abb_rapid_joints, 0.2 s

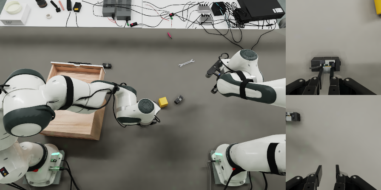R joints 13 -16 -4 -159 -2 143 -33, 371 -460 151, 0 0 -100, 72 -70 0, 31. L joints -49 32 -22 -117 21 146 -87, 184 -40 42, 0 -1 -100, 2 -100 1, 17. Camera -54 -17 1074, 39 -1 -92, 0 -100 1
T_ROB_R: MoveAbsJ [13.0,-16.5,-3.8,-158.9,-2.4,142.5,-33.4], vmax, fine, tool0;
T_ROB_R: g_MoveTo 30.8;
T_ROB_L: MoveAbsJ [-49.2,32.3,-22.1,-116.7,21.0,145.6,-87.2], vmax, fine, tool0;
T_ROB_L: g_MoveTo 16.6;

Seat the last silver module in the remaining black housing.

T_ROB_R: g_MoveTo 31.1;
T_ROB_L: MoveAbsJ [-49.2,32.3,-22.1,-116.7,21.1,145.6,-87.2], vmax, fine, tool0;
T_ROB_L: g_MoveTo 30.9;
